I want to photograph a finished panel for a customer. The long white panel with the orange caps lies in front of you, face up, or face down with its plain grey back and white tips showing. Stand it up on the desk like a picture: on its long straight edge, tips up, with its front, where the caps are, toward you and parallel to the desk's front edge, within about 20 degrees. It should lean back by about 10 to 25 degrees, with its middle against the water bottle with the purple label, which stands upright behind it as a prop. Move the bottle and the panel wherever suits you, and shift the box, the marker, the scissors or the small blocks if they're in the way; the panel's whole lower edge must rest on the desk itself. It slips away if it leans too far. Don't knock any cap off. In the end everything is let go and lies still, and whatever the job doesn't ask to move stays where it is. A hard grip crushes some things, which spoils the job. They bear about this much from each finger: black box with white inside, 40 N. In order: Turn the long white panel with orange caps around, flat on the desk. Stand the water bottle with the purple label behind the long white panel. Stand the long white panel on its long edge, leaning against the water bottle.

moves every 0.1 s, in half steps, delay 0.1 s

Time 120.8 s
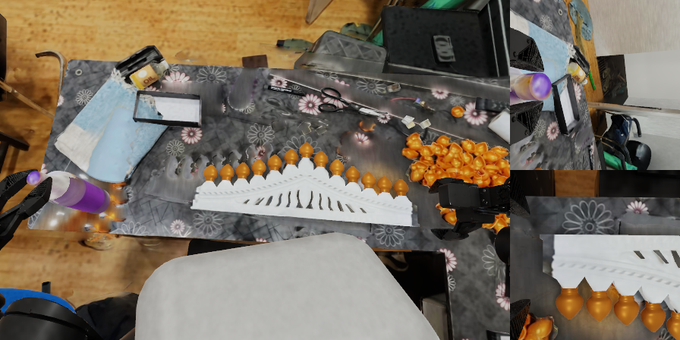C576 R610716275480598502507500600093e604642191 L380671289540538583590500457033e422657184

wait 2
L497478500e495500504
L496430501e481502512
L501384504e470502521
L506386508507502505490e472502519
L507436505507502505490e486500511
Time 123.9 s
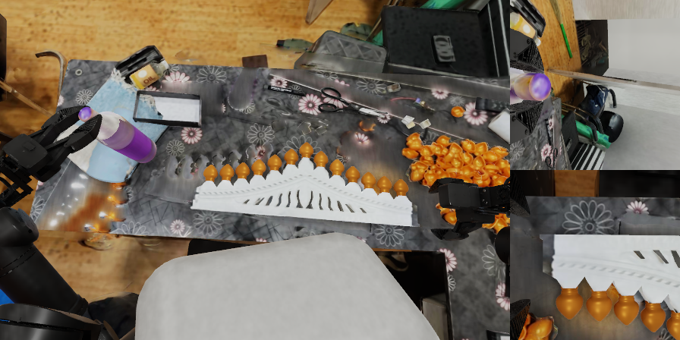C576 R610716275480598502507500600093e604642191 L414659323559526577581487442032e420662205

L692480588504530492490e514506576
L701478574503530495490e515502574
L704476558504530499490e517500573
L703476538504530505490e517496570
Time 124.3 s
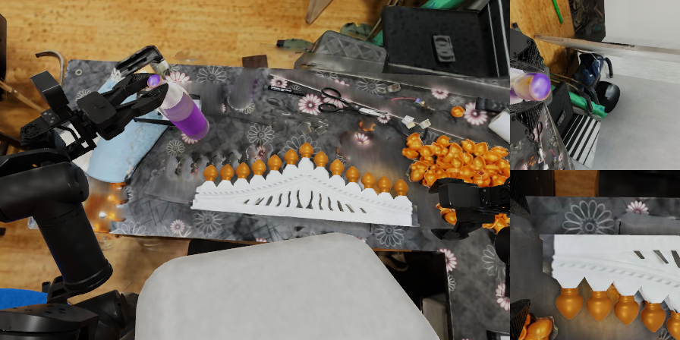C576 R610716275480598502507500600093e604642191 L455658341574523564567484428032e423663221

L697478523503530508490e516494569
L687480508505528509490e515490564
L674486495506526511490e516490559
L657492483506524513490e515488552
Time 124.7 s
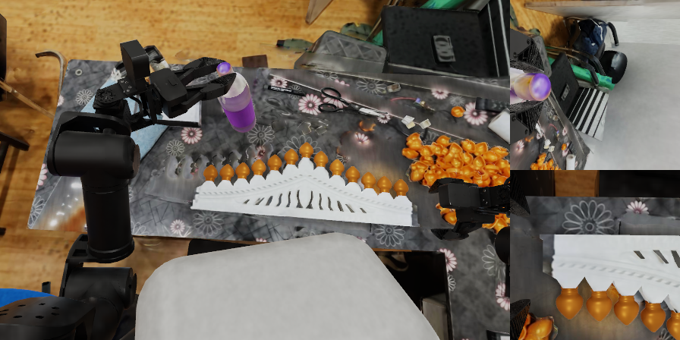C576 R610716275480598502507500600093e604642191 L486657345581527552557488418032e426662232

L638496478506522513490e513488549
L618498476506520513490e511488543
L597500474507516512490e510488535
L577498478507512509490e508492527
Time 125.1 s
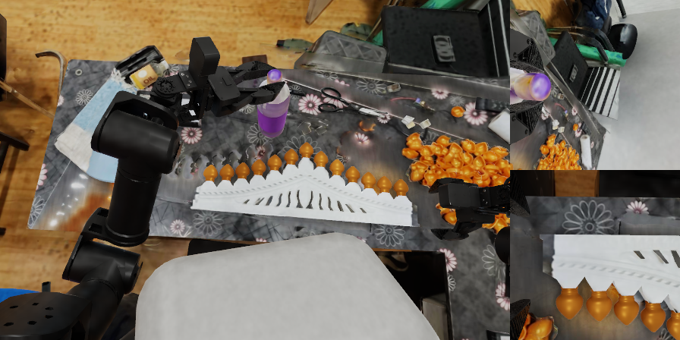C576 R610716275480598502507500600093e604642191 L511659340584535542546495411032e428660240

L553496484506510508490e506492521
L533492490504506505490e504494515
L516488498e503498508
L508486501
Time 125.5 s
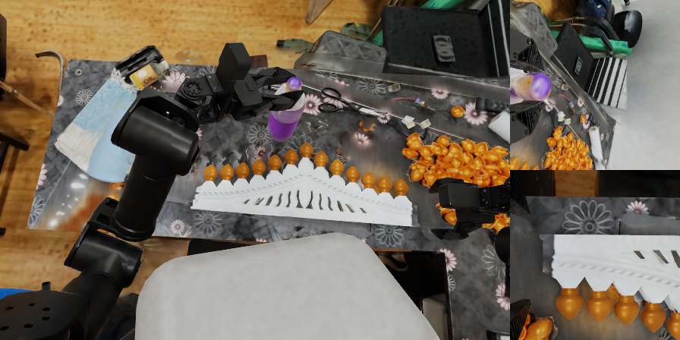C576 R610716275480598502507500600093e604642191 L520661337584540538542498409032e429659243

L506484501
L506484501
L506484501
L506484501
L506484501
L506486501
L506488501
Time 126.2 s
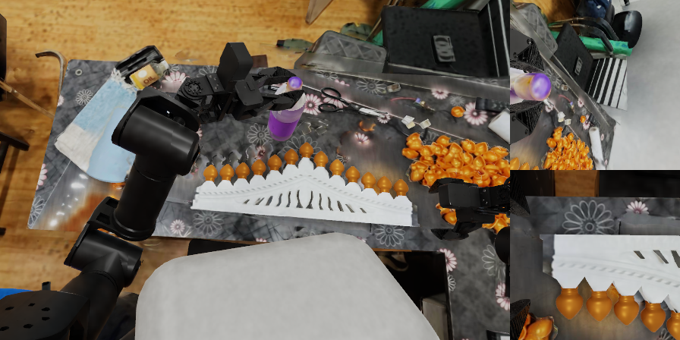C576 R610716275480598502507500600093e604642191 L520660338584539538542499409032e429659244

L504492499
L503494500
L502496499
L502496499
L502496499
L502496499
L502496499
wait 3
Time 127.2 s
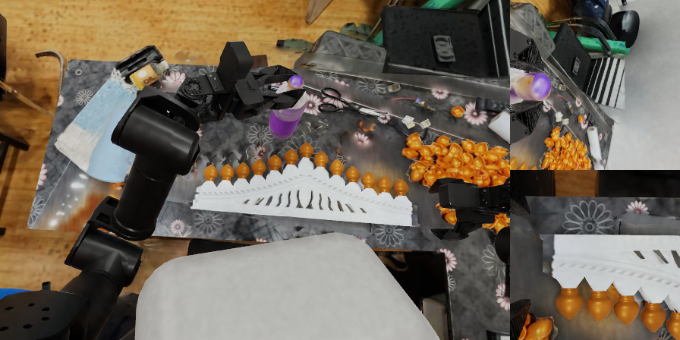C576 R610716275480598502507500600093e604642191 L520659338584538538542499409032e429659244

hold
R497512500 L502504499
R496524498500500497500 L502510499
R493530498 L500516500
R492528496500500497500e509490498 L498518501e478496502
R496516498e514484499 L498514501e475494507
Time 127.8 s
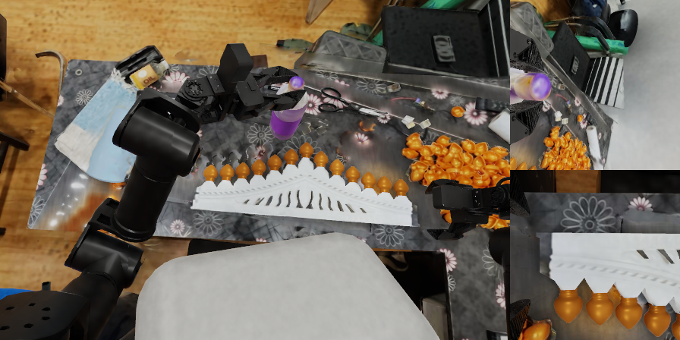C576 R610721275482598503508498600093e604642191 L521660337585537538542499409032e428659243

R495514494 L495516504
R495518497 L495520507
R495522497 L497522502
R496518501499500498500 L497524500
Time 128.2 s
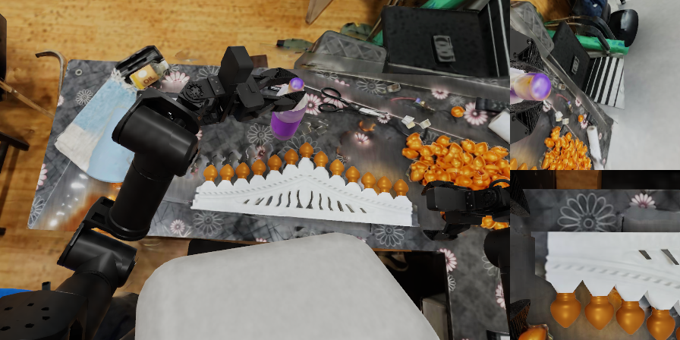C576 R609724274483598502507499600093e605641191 L521662337585537538541499409032e425658243

R496516501 L496522501e478494502
R496514501e505496503 L497520502e475494504
R497512500e506494501 L495520504
R499508498 L495516504
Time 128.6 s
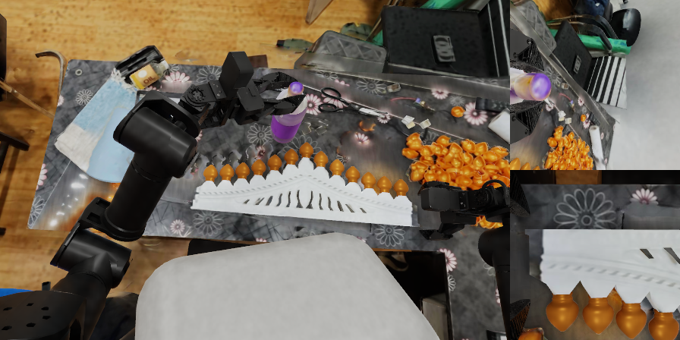C576 R608727275483599502507499600093e605641192 L521665337584538538541499409032e423658243

R499508498 L497514502
R499508498 L496518501
R499508498 L496518501e484496502
R497506500 L495518504e482494504
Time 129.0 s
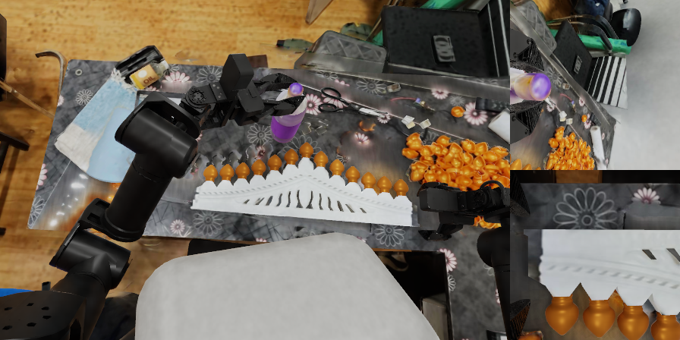C576 R608728274483599502507499600093e605641192 L521666337585537538541499409032e423658243

R497506500 L495516504
R497506500 L495514504
R497508500 L497514502
R498508501 L497518502
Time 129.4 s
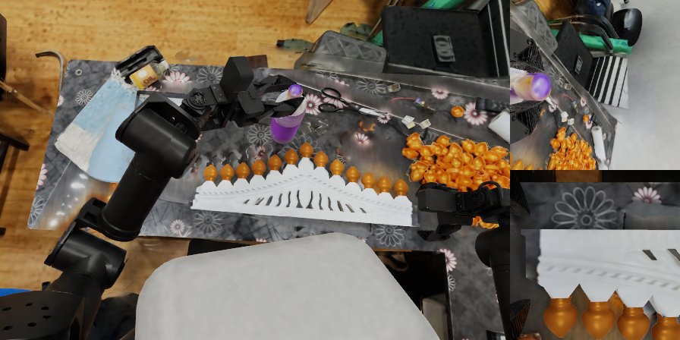C576 R608729274483599502507499600093e605641192 L521668337585538538541499409032e421657243

R497508500 L494518502
R497506500 L494516502
R497506500 L495516504e487496503
L497512502e485494504
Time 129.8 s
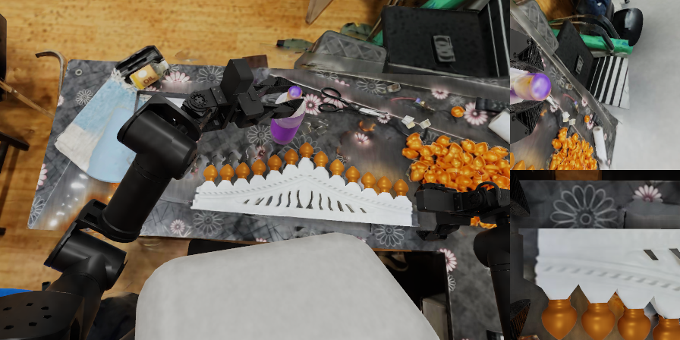C576 R608731274483599502507499600093e604642192 L521670337585537538541499409032e420657243

L496508501
L496508501
L496508501
L496508501
L496508501
L496508501
L497508502
L497506502
L498506501
L497506500
L497506500
L497506500
L497506500
R500500500500500500460 L497506500498500501517
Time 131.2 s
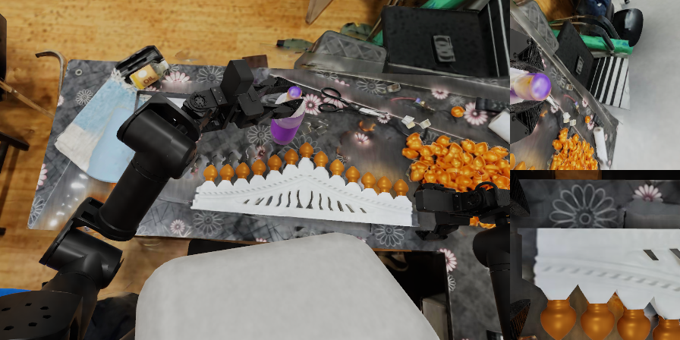C576 R608731274483599502507499600093e604642193 L521670337584538538541500409032e419657243

R500498500500500500460 L497506500500500500517
R500498500500500500460 L497506500500500500515
R500498500500500500460 L497508500498500501507
R500498500500500500460 L495506497
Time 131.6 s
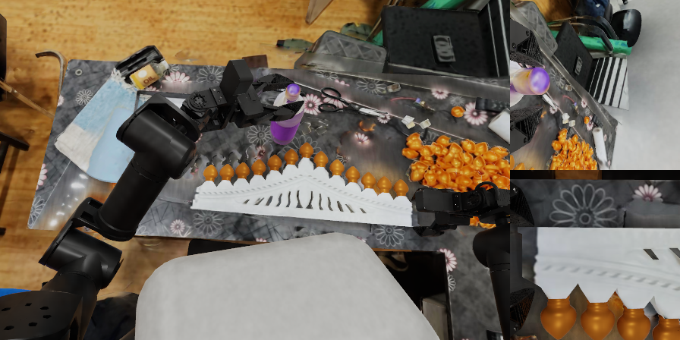C576 R608731274483599502507499600071e604642192 L521670338584537539541500409047e419657243

R500498500500500500460 L492502496
R500498500504500499460 L487496493
R500498500509500498490 L484490490
R500494500519500498490 L483488488
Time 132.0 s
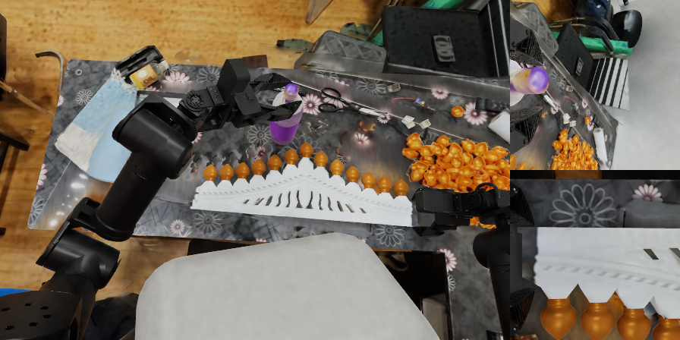C576 R608730275484599504507497600071e604641191 L519669337584538539542500409048e418657243

R500492500527500499490 L483486488
R502490496532500498490 L480486488
R501488494533500497490 L480486488
R501488492533500497490 L479488489
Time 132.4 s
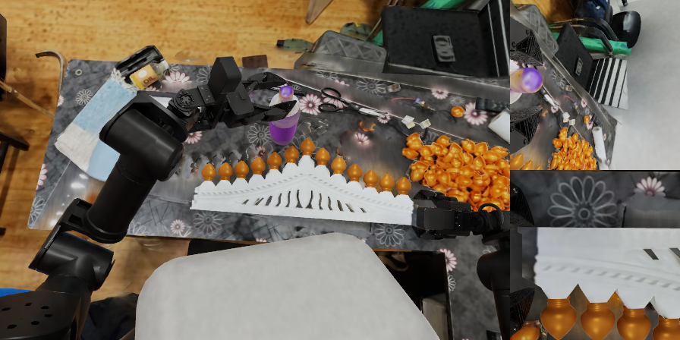C576 R607728276485595527506474596071e601640179 L515664335584537538541500409048e415656242

R503490490534500498490 L477490490
R501490489534500498490 L475492491
R501492489532500498490 L477492490
R503496490517500499490 L484500492
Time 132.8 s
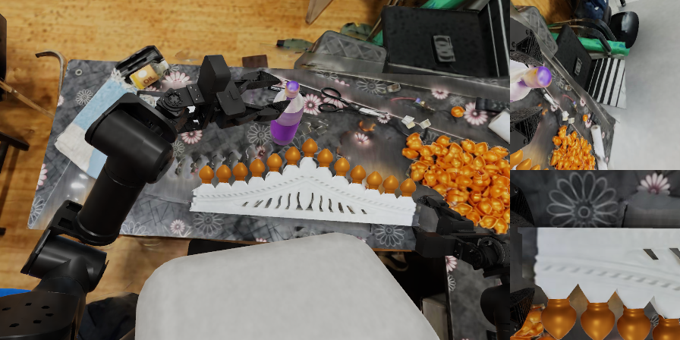C576 R607725275486585550505450586071e596638168 L511661334584537538541500409048e412656241

R503498490516502498490 L485500494
R503492498523500497490 L484500492
R501496492520500500490 L482500494
R502496493520500500490 L482500494
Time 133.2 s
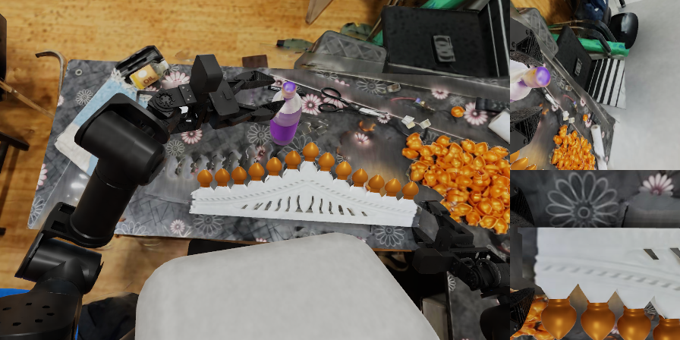C576 R607724274487578561504439579071e593637162 L508659333584537539541501409048e410655240

R502496493520502500490 L484502492
R501498492517502499490 L485502494
R502498496514502499490 L488504494
R502498496513500500490 L486502496
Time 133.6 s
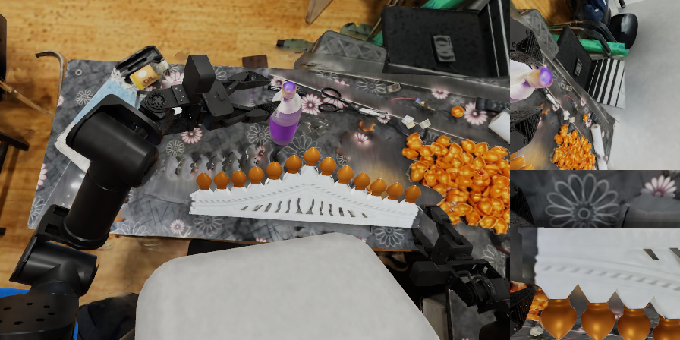C576 R607723274488569571504429570071e590636159 L506658332584537539541501409048e409655239

R502498496513500500490 L488502494
R502498496512500499490 L489504496
R502498496512502499490 L489504496
R502498496512500499490 L489504496
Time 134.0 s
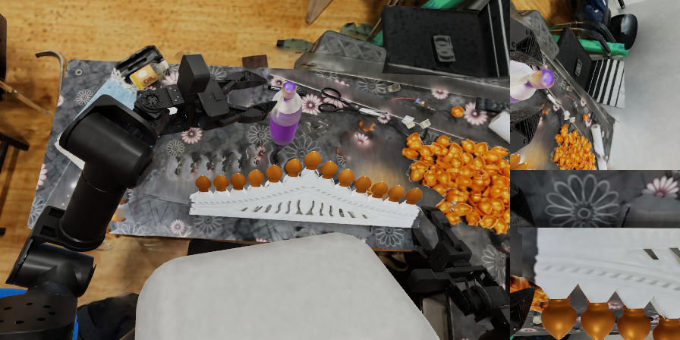C576 R607723273488564576503423564071e589636158 L504657331584537539541501409048e407654238

R503500495510500500490 L489504496
R502500496510500500490 L491504495
R501500494510500500490 L491504495
R499500496510500500490 L491504495
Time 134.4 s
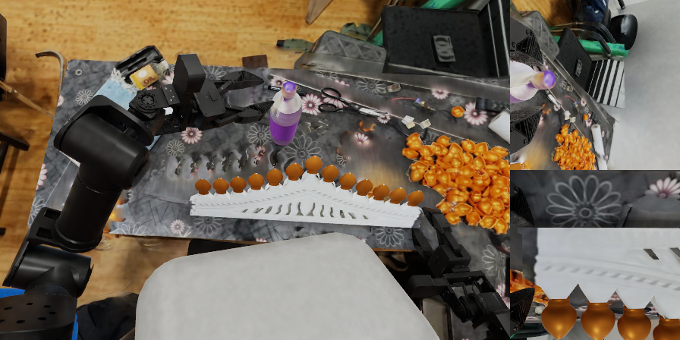C576 R607722273489557582503418557071e588636158 L503656331584537539541501409048e406654238

R499500496510500500490 L489504496
R499500496510500500490 L489504496
R499500496513500500490 L490504497
R498500497508500501490 L493506498
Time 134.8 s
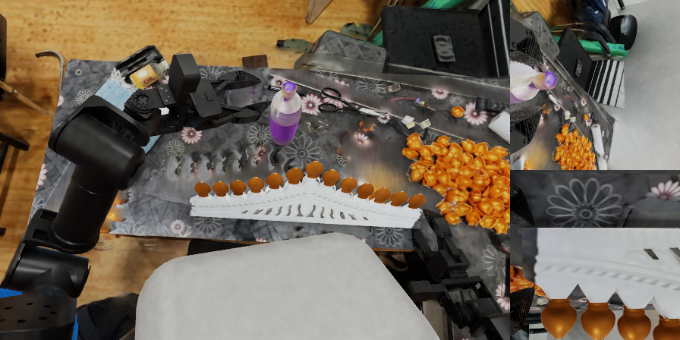C576 R607721272489549586502413550071e587637157 L501655330584537539541501409048e406654237

R499502498 L495508497
L498508497
L498508497
L499508498
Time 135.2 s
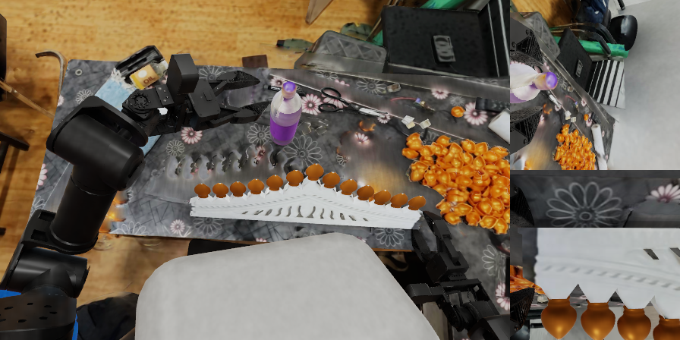C576 R607722272489549586502413550071e586637157 L501655330584537539541500409048e405654237

L499508498
L499508498
L499506498
L499506498
L499506498
L499506498
L499506498
L499506498
L499506498
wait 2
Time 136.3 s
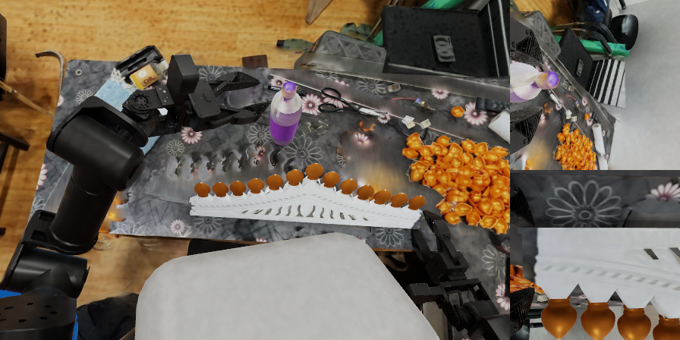C576 R607722272489549587503413549071e587637158 L501656330584538538541500409048e405654237

hold
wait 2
L505504496498504501500e498498504
L515516483498514507500e491490517
L524536466496526514500e480476533
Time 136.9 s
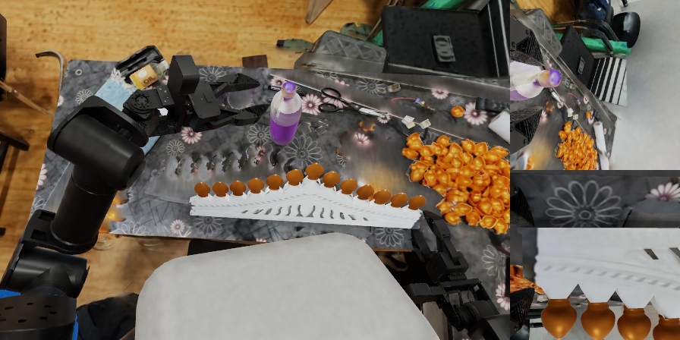C576 R607722272489549587503413549071e587637158 L502658328585540534537499407048e404652239

L522558450493538521500e469462545
L503580439489546529500e461450554
L468600436484548538500e456438557
L425612437479546545500e451428554
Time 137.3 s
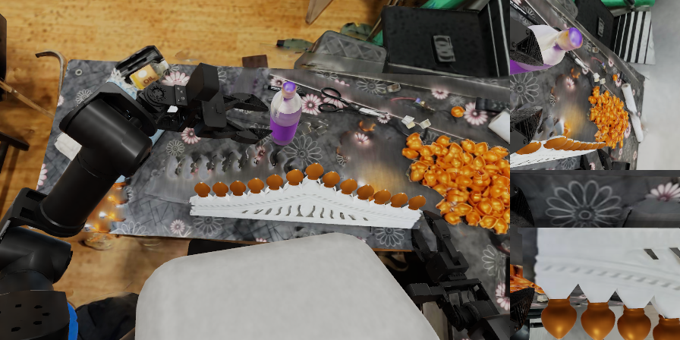C576 R607722272489549587503413549071e587637158 L503670317584554508512496401048e398645246

L379612443474540548500e447420546
L339602451470532549500e446416535
L311582458467524549500e447416524
L299560462467514546500e451422513
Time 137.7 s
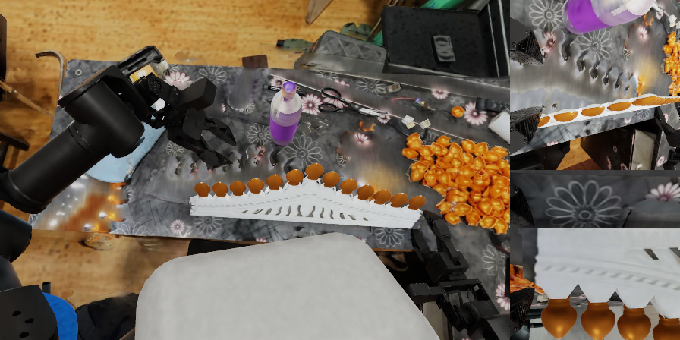C576 R607722272489549587503413549071e587637158 L478691304560575473488475404048e388630254

L309536467471506541500e458432502
L333516469475502533500e465444497
L372502476480500523500e475458494
L420498486487500513500e485474497
